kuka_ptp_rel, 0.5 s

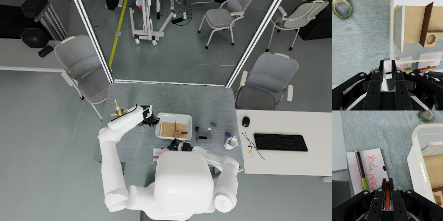R joints -38 -22 72 -104 56 -5 58, 327 -15 102, 26 46 -85, 95 -25 16, 9. L joints -77 21 -82 -73 13 42 -75, 453 108 213, -6 -15 -99, -8 -98 16, 17. Camera -19 35 1291, 48 -2 -88, 0 -100 2

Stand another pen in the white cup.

R: PTP_REL {A1 7.60, A2 -14.37, A3 -5.59, A4 -9.26, A5 3.53, A6 5.62, A7 -12.48}
R: GRIP(0.0)
L: PTP_REL {A1 -1.06, A2 0.21, A3 -1.85, A4 -0.07, A5 2.40, A6 -0.32, A7 1.47}
L: GRIP(17.3)
